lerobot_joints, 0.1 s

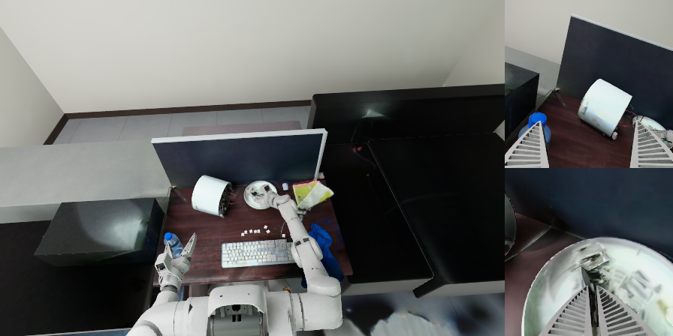R joints -33 -9 -23 -44 3 -28 25, 749 -91 22, 62 39 -68, 53 -85 -1, 7. L joints 140 -17 -10 -168 -17 31 -10, 360 270 293, 94 2 -35, 13 -95 30, 118. Camera -127 -43 1339, 65 -2 -76, -5 -100 -3
{"right_j1.pos": -33.3, "right_j2.pos": -8.6, "right_j3.pos": -22.5, "right_j4.pos": -44.4, "right_j5.pos": 3.2, "right_j6.pos": -27.6, "right_j7.pos": 25.0, "right_grip.pos": 6, "left_j1.pos": 140.1, "left_j2.pos": -17.4, "left_j3.pos": -10.0, "left_j4.pos": -167.9, "left_j5.pos": -16.8, "left_j6.pos": 31.2, "left_j7.pos": -10.1, "left_grip.pos": 99}

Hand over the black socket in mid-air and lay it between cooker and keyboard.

{"right_j1.pos": -33.2, "right_j2.pos": -8.6, "right_j3.pos": -22.5, "right_j4.pos": -44.3, "right_j5.pos": 3.2, "right_j6.pos": -27.6, "right_j7.pos": 25.0, "right_grip.pos": 0, "left_j1.pos": 140.1, "left_j2.pos": -17.4, "left_j3.pos": -10.0, "left_j4.pos": -167.9, "left_j5.pos": -16.8, "left_j6.pos": 31.2, "left_j7.pos": -10.1, "left_grip.pos": 99}
